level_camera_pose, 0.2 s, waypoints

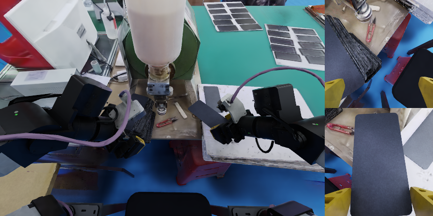R 201 437 216, -36 80 47, 78 -1 62, 71. L -96 391 172, 48 82 31, 59 -4 -81, 91. Camera 561, -1 84 54, 100 1 0
R550609304464580547578499562071 L476598293548582531559496419091

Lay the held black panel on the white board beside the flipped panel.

R557611311477577560592497540064 L471598297538584538573497432091
